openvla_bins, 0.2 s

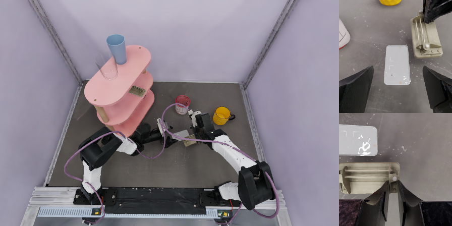R 160 126 980, -12 -3 99, 92 -38 10, 13. L 23 116 991, 93 -19 32, 33 81 -49, 77. Camera 973, 2 -53 -85

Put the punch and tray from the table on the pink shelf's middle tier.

128 128 128 128 128 128 0 128 128 128 129 128 128 223
